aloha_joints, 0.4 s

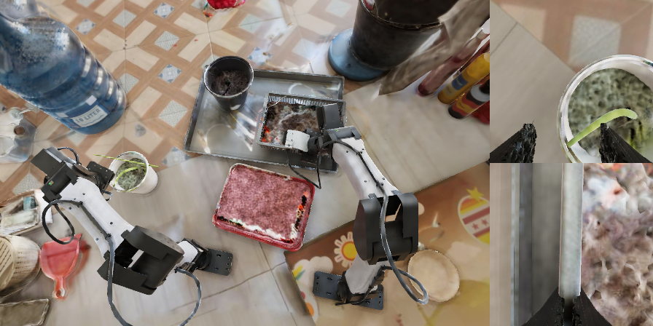R joints 19 114 84 -42 -22 -70, 400 -28 79, 16 45 -88, 98 -2 17, 6. L joints 63 85 77 -57 1 -12, 159 539 186, 21 36 -91, 95 -28 10, 44. Camera 51 19 891, 32 14 -94, 19 -98 -9
[1.104, 1.478, 1.341, -1.001, 0.018, -0.215, 0.47, 0.326, 1.983, 1.474, -0.731, -0.389, -1.216, 0.06]

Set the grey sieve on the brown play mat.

[1.104, 1.478, 1.341, -1.001, 0.018, -0.215, 0.46, 0.178, 1.857, 1.392, -0.717, -0.380, -1.300, 0.00]
